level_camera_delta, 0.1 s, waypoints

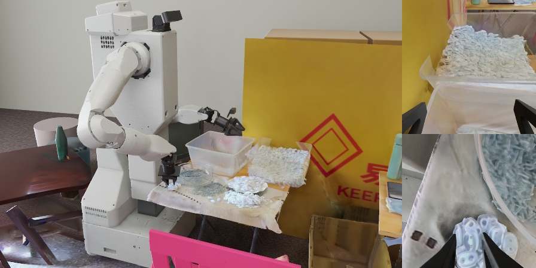R -147 883 1718, 4 92 38, 100 0 -9, 26. L 221 721 2016, 88 37 -30, -33 1 -95, 89. Camera 902, 0 34 94, 100 0 0

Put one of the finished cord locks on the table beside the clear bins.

R501500501500500500495 L500500500
